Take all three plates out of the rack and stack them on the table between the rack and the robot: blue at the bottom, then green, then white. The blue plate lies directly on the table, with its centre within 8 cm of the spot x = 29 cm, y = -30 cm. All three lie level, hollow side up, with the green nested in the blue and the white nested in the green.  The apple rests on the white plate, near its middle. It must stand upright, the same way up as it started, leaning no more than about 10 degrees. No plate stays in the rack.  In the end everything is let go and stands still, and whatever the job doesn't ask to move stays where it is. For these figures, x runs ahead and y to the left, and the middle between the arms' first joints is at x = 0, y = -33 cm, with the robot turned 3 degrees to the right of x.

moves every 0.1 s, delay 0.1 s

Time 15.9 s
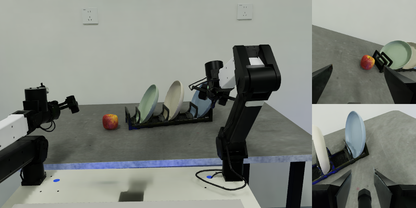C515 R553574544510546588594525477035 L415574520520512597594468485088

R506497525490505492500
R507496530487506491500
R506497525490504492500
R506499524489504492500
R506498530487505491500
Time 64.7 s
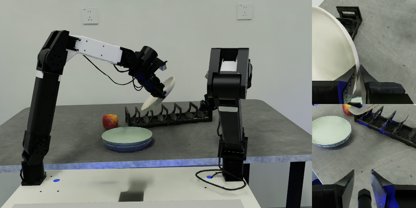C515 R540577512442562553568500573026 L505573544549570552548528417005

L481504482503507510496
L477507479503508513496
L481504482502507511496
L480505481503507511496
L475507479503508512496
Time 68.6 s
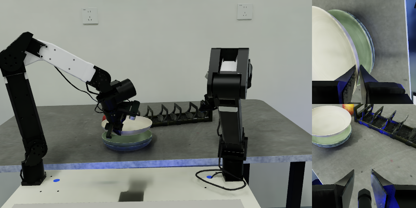C515 R540577512442562553568500573026 L466597509509586550480551416005

L502509500
L501509500501499499496
L501508500
L501508500502499499496
L501506501
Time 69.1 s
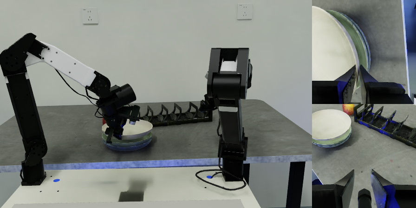C515 R540577512442562553568500573026 L466601508510586551480552417005

L500504501
L500502501
L500502501
hold
hold
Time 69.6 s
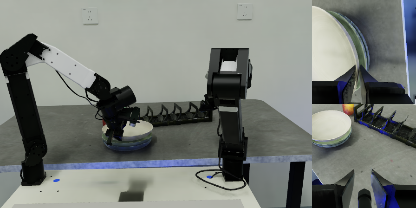C515 R540577512442562553568500573026 L467602508511585551480553417005

hold
hold
hold
hold
L500498500500500500540
L500497500500500500540
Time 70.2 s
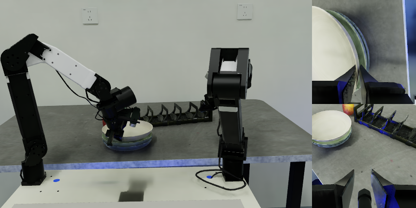C515 R540577512442562553568500573026 L467602508510585552481553417005

L499494496499500500540
L497493490497501500540
L494480480497502501540
L494465476497501501525
L490470497495498498510
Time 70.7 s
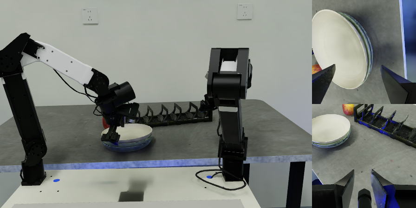C515 R540577512442562553568500573026 L467595505511584553481554418082

L484485518492496498500
L484493528490497497500
L489492528490499495500
L490492529490499494500
L494496518492501495500
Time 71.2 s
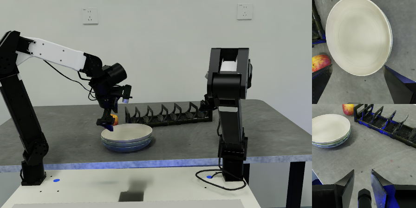C515 R540577512442562553568500573026 L460586517513588546492547412087

L493498517492501496500
L492497523490500495500
L490495530490499493500
L494498517492500495500
L495499516491501495500
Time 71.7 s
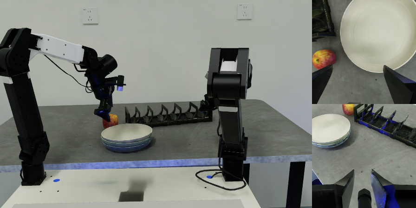C515 R540577512442562553568500573026 L454584531518591538501538408087

L493499523490500494500
L489499530489498493500
L494500517492500494500
L496502515491501494500
L494502522490500493500
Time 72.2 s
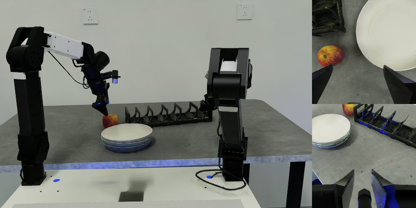C515 R540577512442562553568500573026 L450583543523593529508528404087

L491504529489498492500
L494503517492499494500
L496504515492500494500
L495505522490499492500
L492508526489498492500
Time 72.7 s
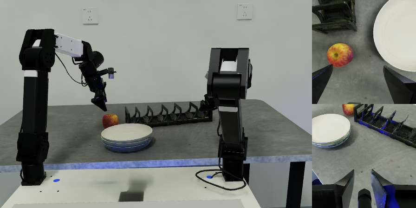C515 R540577512442562553568500573026 L446584557530593521515517403087

L494507516491499494500
L500509509493501494500
L504510508494501494500
L502512508494500495500
L503510505494501496500
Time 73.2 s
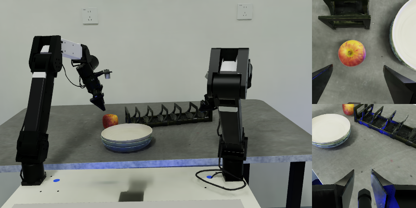C515 R540577512442562553568500573026 L442588568535593514520507402087

L503507503495501496500
L503506501495501496500
L502506501496501496500
L503506501496501496500
L503506501496501496500
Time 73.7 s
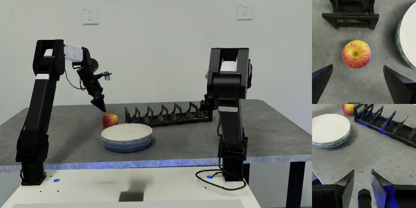C515 R540577512442562553568500573026 L441591571537592511522503402087

L503506500496501496500
L503504498496501496500
L503503496497501497500
L504502495497501497500
L504501496497501497500
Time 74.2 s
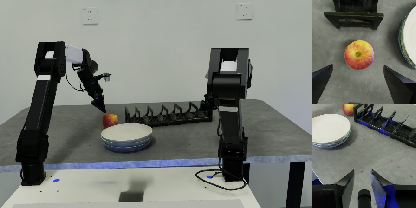C515 R540577512442562553568500573026 L441593573538592510522502403087

L504501496498501497500
L504502495497501497500
L502502496
hold
hold
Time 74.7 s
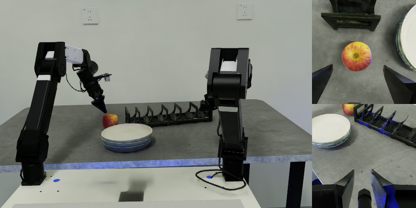C515 R540577512442562553568500573026 L442593572540591508522499402087

hold
hold
L504512502
L508521504
L510524505
L508514504
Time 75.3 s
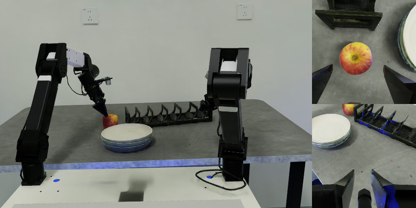C515 R540577512442562553568500573026 L443598572540591507521498402087

L506510505
L505510504
L505513503
L504511503
L504508503
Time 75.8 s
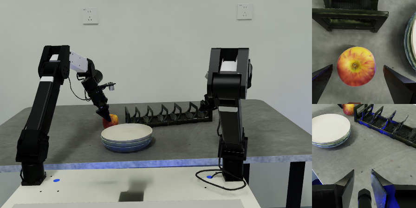C515 R540577512442562553568500573026 L446604573541591507521498402087

L503508502
L503508502
L503508502
L503507502
L502504501
